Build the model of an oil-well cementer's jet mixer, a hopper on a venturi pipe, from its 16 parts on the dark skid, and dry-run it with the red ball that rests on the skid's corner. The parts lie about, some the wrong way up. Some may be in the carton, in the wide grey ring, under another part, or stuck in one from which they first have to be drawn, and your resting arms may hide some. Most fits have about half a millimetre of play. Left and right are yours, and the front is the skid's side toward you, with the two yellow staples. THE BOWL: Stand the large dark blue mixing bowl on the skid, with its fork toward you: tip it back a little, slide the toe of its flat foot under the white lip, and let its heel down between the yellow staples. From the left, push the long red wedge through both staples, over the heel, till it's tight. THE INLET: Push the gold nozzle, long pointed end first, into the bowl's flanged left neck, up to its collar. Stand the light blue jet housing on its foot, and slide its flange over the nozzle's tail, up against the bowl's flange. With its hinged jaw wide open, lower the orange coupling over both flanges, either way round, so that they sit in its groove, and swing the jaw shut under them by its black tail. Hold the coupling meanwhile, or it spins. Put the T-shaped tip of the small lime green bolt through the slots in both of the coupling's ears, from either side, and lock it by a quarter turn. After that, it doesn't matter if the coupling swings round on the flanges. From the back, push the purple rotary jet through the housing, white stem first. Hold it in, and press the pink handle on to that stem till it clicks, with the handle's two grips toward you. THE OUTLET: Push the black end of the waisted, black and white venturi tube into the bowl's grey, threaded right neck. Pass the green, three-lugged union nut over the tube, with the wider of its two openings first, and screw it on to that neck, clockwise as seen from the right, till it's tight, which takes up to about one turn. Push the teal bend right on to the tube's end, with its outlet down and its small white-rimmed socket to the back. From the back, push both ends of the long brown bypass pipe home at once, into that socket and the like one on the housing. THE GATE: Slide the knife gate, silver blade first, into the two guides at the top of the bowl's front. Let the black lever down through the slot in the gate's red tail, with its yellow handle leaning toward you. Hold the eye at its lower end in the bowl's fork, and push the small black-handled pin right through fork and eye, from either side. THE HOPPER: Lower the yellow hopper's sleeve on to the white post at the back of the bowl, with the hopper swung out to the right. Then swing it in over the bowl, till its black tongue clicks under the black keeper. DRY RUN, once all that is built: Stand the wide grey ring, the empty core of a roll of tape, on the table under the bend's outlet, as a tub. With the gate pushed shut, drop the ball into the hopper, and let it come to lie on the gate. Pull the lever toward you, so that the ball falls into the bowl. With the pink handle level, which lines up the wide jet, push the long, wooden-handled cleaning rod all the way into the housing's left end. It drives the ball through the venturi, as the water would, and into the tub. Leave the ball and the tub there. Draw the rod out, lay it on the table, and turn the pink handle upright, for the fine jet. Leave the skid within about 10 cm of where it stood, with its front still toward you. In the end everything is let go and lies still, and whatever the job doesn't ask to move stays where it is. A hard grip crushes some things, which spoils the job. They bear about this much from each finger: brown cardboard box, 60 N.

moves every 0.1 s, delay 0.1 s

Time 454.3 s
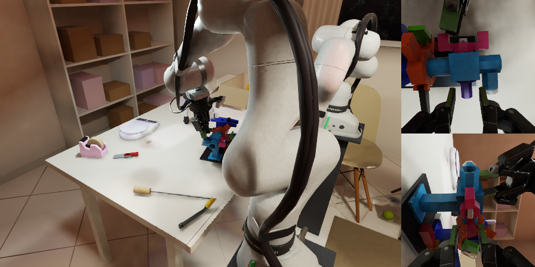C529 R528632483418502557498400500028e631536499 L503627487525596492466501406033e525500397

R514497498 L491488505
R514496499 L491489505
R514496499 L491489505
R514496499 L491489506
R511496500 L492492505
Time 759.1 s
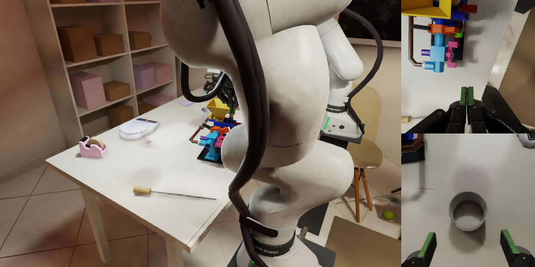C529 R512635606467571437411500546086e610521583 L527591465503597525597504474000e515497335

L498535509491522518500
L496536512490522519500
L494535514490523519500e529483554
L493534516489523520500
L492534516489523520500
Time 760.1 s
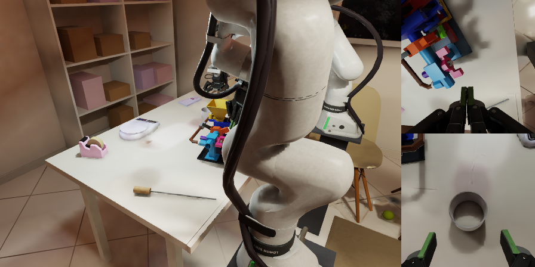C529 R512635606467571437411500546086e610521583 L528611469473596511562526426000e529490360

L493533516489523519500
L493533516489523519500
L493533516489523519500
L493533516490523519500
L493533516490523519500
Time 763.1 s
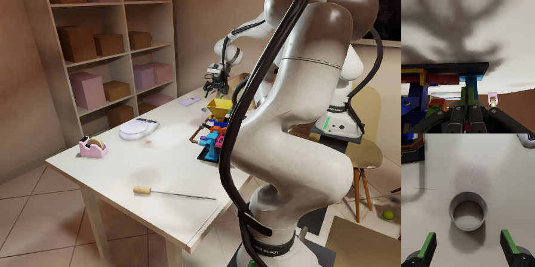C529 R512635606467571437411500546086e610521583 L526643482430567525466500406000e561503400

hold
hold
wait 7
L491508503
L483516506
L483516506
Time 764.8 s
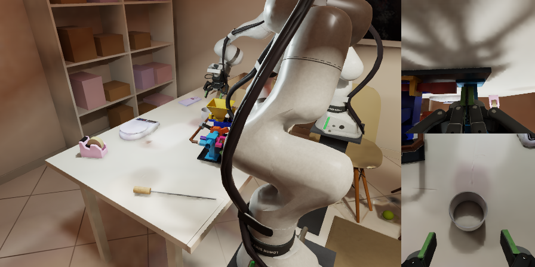C529 R512635606467571437411500546086e610521583 L520648484430567525466500406000e562507405

L503504514
L504503514502501498500
L504502515
L505501517502501498500
L507501520503502498500
L507500521503502498500
L509500524503502498500
L510499526503503498500
L511499527504503498500
L511499527504503498500
L511499527504503498500
L511499527504503498500
L511499527504503498500
L511499527504503498500
L511499527504503498500
L511499527504503498500
L511499527504503498500
L507500520503502499500
L503502514502501499500
L500503507501500499500
L496505500500500500500
L504496495
L512488490
L523478486
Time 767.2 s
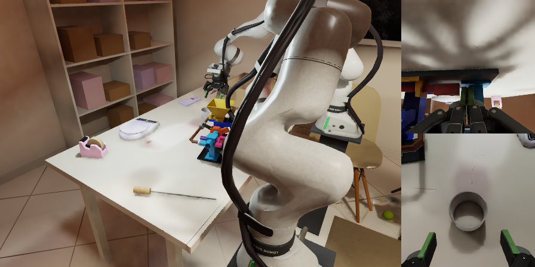C529 R512635606467571437411500546086e610521583 L521648486431567526465501406000e562507405

L531469482
R495511491 L523458481498498497500
R490522482500499501500 L512451480495498494500
R486532476 L499448481493498491500
R487530483 L493445481492498489500
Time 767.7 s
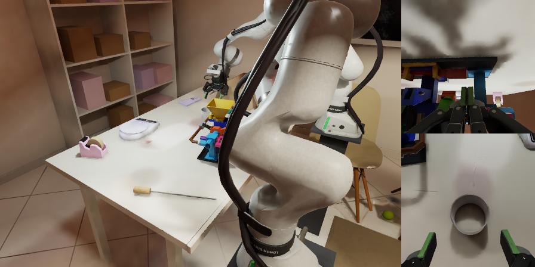C529 R512635604468570436411501545086e610521583 L529640485432568528463502407000e560502398

R489523492 L490445480491498489500
R490513501 L491447479491499489500
R490507505502502502500 L492448479491499489500
R490504505502502502500 L494450479491499488500
R491505504502502502500 L494452480491500489500
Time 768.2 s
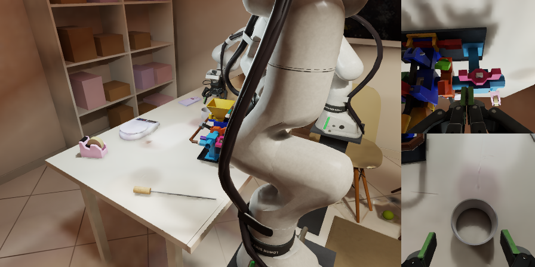C529 R510641598470570436410501544086e608524582 L527619483442578522464500407000e544492381

R494506503 L495452481492500488500
R496506501 L495452481492500488500
R498504500 L495453482492500488500
R499502499 L493451483491501488500
L491451484491501488500
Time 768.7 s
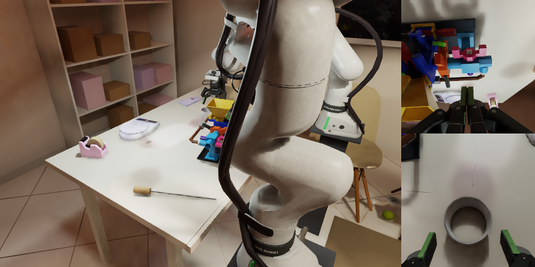C529 R509643600468570437411499545086e607525582 L524602480453587517464498407000e533490367

L490454485491501488500
L481467479491501488500
L474480474492501488500
L470491470492501489500e485504473
L477496474493501491500e490503478
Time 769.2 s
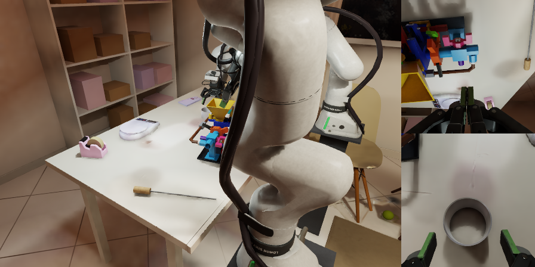C529 R508643599468571437411499545086e607525582 L517589476465593510462496407000e524491357

L482499475494501492500
L487501477494501492500
L489501479495501493500
L491501480495501493500
L493500482496501494500
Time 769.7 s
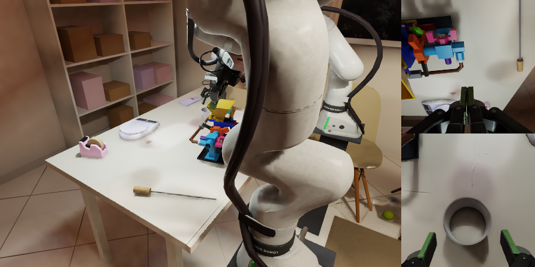C529 R508643599468571437411499545086e607525582 L508589470471596506462495408000e521492351

L495499483496500494500
L496499484496500494500
L496499485496500495500
L496500486496501495500
L497500486496501495500
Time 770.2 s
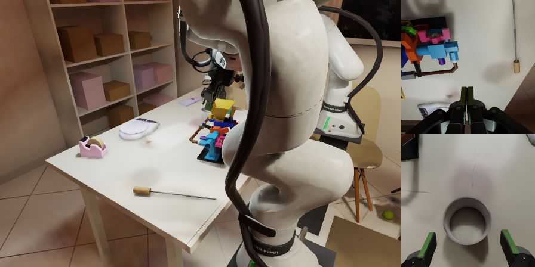C529 R508643599468571437411499545086e607525582 L505589467475597505461494408000e519492349

L500499488497501496500
L502499489497500496500
L504499491498500497500
L504499491497500497500
L504500491497500497500
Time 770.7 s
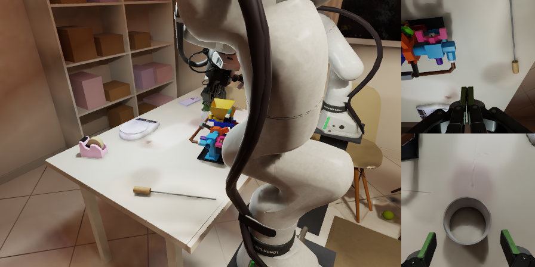C529 R508643599468571437411499545086e607525582 L503589466476597504461494408000e519493348

L504500491497500497500
L503499493
L502498496
L501498498
L501498499
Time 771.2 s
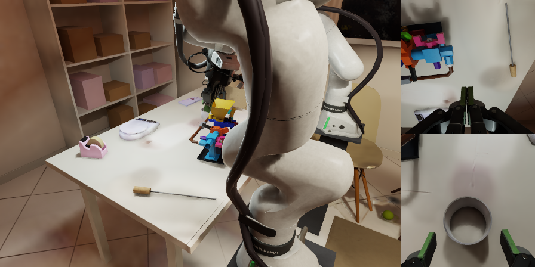C529 R509643599468571437411499545086e607525582 L504589464479598502461493408000e518493347

hold
hold
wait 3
R497505495
R495510490
R494510491
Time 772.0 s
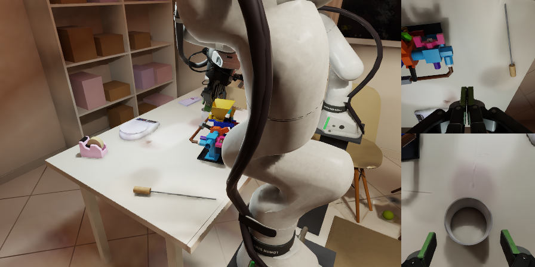C529 R509643599468571437411499545086e607525582 L504588464479598502461493408000e519493347

R493513491
R491515493
R490517494
R490518495
R490517496
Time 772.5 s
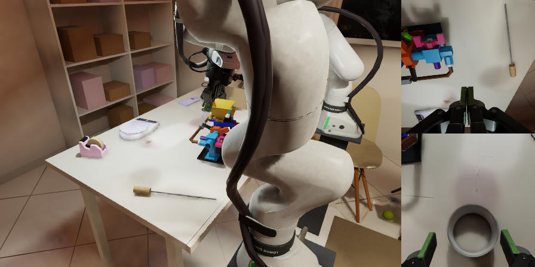C529 R508645595469570436410500544086e606526581 L504588464479598502461493408000e519493347

R490516496
R489516496
R489518495
R491518497
R492518498
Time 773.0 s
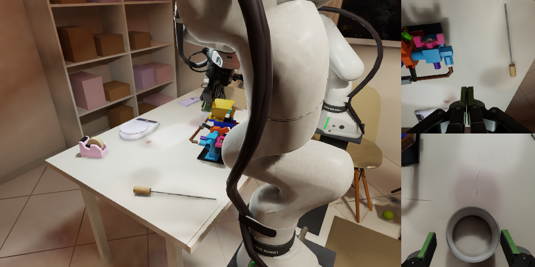C529 R507646593468570436411500545086e606526580 L504588464479598502461493408000e519493347

R492518499
R493518499
R493518499
R494518499
R495518499
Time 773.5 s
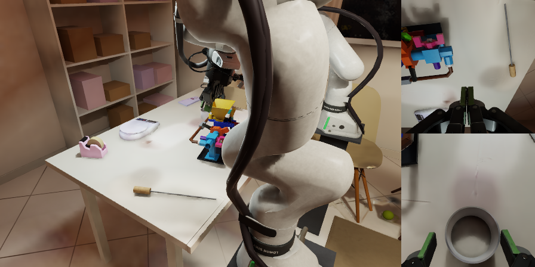C529 R507646593468570437411500545086e605527580 L504589464479598501461493408000e519493347

R494515500
R493507503
R493498505
R495493505
R498493504
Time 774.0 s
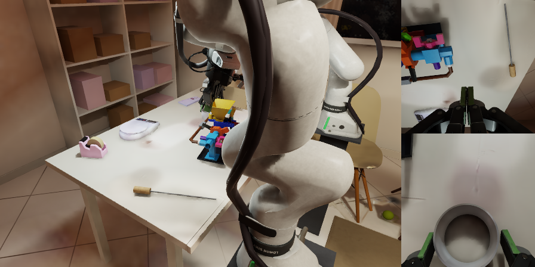C529 R505652592469571437411500545086e603530580 L504589464479598501461493408000e519493347

R501495502
R503497500
R503497498
R503497497
R503497496
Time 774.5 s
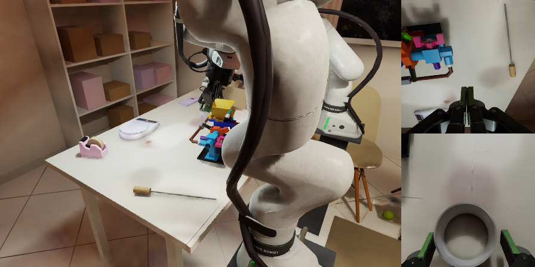C529 R504651593468571438411499545086e604530581 L504589464479598501461493408000e519493347

R503497497
R503497498
R503498499
R503498499
R503498499
R503498498
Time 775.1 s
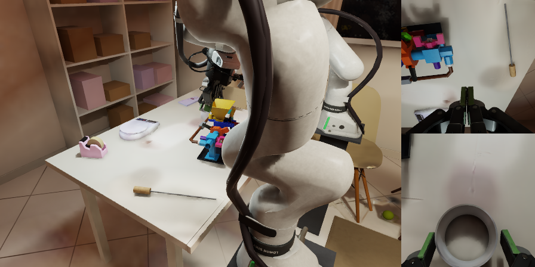C529 R505651593468571437411499545086e604530581 L504588464479598501461493408000e519493347

R502499499
hold
hold
hold
hold
R500501500499499500460
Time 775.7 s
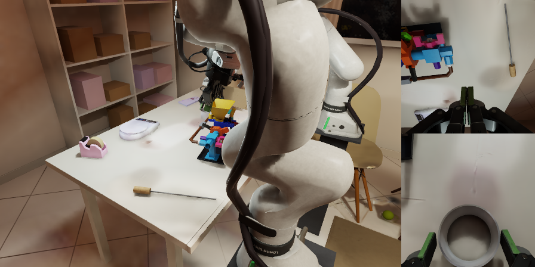C529 R505650593468571437411499545086e604529581 L504588464479598501461493408000e519493347

R500501500500499500460
R499501501500500500460
R499501501500500500460
R499501501500500500460
R499501501500500500460
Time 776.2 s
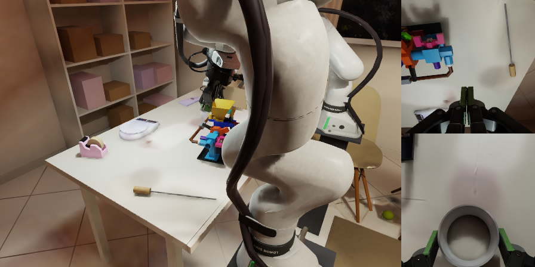C529 R505650592468570437411499545078e604529581 L504589464479598501461493408000e519493347

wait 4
R499494501
R499487501
R499488500
R500489500
R501492499
R503495498
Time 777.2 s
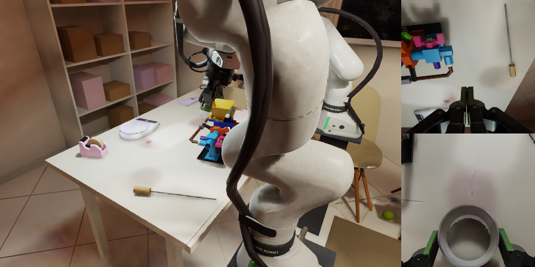C529 R504648593467570437411498545078e605528581 L504588464479598501461493408000e519493347

R503496498
R503497498
R503496499
R502497499
R502498499
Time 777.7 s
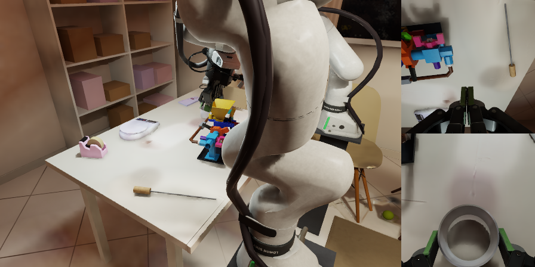C529 R505647593467570437410499544078e605528581 L504588464479598501461493408000e519493347

R502499499
R502500499
hold
hold
hold
